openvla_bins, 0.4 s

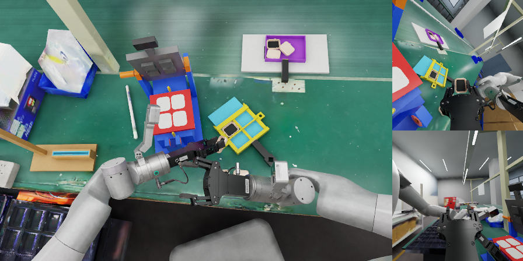R -14 100 584, -92 -17 -35, 4 -94 35, 56. L 50 33 751, 91 -32 27, 33 15 -93, 37. Camera 857, -12 -35 -93

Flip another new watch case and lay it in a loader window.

128 128 128 128 128 128 205 165 100 160 166 70 165 87
